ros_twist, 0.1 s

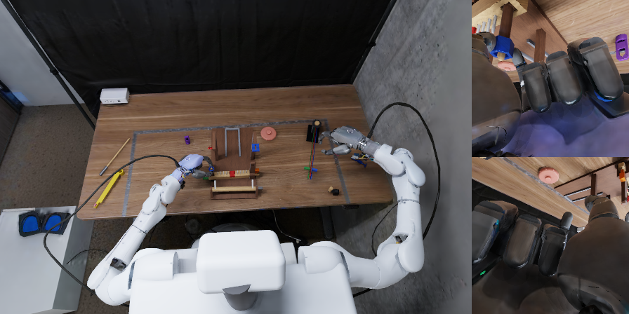R 491 -370 273, 15 39 -91, -95 -21 -25, 25, tips -60 -149 236, -57 -180 235, -27 -148 136, -6 -149 133, 15 -156 127. L 489 99 103, 4 -51 -86, 100 6 1, 21, tips -52 157 227, -52 187 228, -23 156 128, -5 159 123, 14 165 116. Camera -113 17 1304, 48 -2 -87, -4 -100 0

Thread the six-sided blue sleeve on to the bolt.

right_twist: {linear: {x: 0.000, y: 0.000, z: 0.000}, angular: {x: 0.00, y: 0.00, z: 0.00}}
right_gripper: {position: 0.026}
right_thumb: {thumb_x: 0.000, thumb_y: 0.000, thumb_z: 0.000}
right_index: {index_x: 0.000, index_y: 0.000, index_z: 0.000}
right_middle: {middle_x: 0.000, middle_y: 0.000, middle_z: 0.000}
right_ring: {ring_x: 0.000, ring_y: 0.000, ring_z: 0.000}
right_little: {little_x: 0.000, little_y: 0.000, little_z: 0.000}
left_twist: {linear: {x: -0.001, y: 0.000, z: -0.021}, angular: {x: 0.00, y: 0.00, z: 0.00}}
left_gripper: {position: 0.000}
left_thumb: {thumb_x: 0.000, thumb_y: 0.000, thumb_z: 0.000}
left_index: {index_x: 0.000, index_y: 0.000, index_z: 0.000}
left_middle: {middle_x: 0.000, middle_y: 0.000, middle_z: 0.000}
left_ring: {ring_x: 0.000, ring_y: 0.000, ring_z: 0.000}
left_little: {little_x: 0.000, little_y: 0.000, little_z: 0.000}
